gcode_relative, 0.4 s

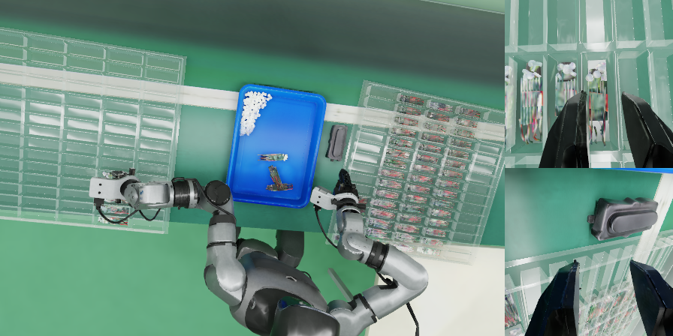R 303 -96 81, 53 5 -84, 79 33 52, 38. L 63 477 51, -15 59 -79, 97 23 -1, 25. Camera 341 302 991, -12 -17 -98, 39 -91 11

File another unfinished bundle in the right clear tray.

T1 G91 G1 X-47.5 Y81.0 Z-11.0 A26.1 B9.5 C-9.6 S38.3
T2 G91 G1 X-0.1 Y-0.3 Z7.8 A0.0 B-0.1 C0.3 S38.0
